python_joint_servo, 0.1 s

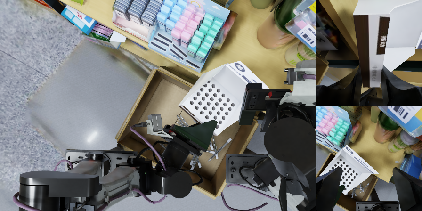R joints 40 48 74 -66 33 23, 194 -172 314, 84 0 -54, 1 -100 2, 87. L joints -91 87 11 50 -59 -96, 125 -68 87, 85 -47 -22, 5 -35 94, 29. Camera 144 -12 872, 3 9 -100, 2 -100 -9
right.servo_j([0.699, 0.836, 1.286, -1.156, 0.574, 0.401])
right.gripper.move(0.087)
left.servo_j([-1.582, 1.515, 0.185, 0.881, -1.029, -1.683])
left.gripper.move(0.029)

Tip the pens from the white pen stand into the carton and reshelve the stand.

left.servo_j([-1.484, 1.598, 0.287, 1.027, -0.845, -1.690])
left.gripper.move(0.023)
